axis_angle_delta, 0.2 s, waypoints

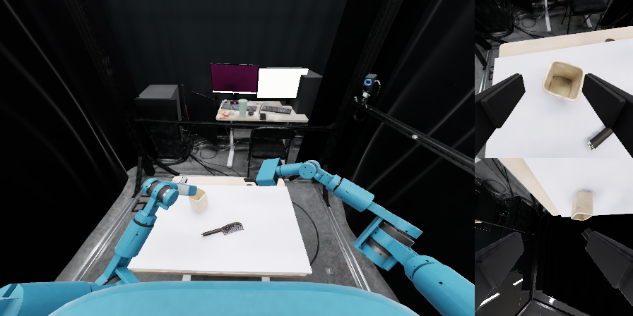R 652 -58 276, 37 79 -48, -92 38 -10, 72. L 613 252 206, 64 -12 -76, -19 -98 0, 66. Base. Camera 57 -1 834, 79 0 -61, 1 -100 0

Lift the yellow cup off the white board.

right position: 0.0 0.0 0.0; rotation: 0.99 -0.14 -0.04 0.2
left position: 0.9 -0.1 -0.6; rotation: -0.02 0.00 -1.00 3.2; gripper: 5.8
base: 0.0 0.0 0.0
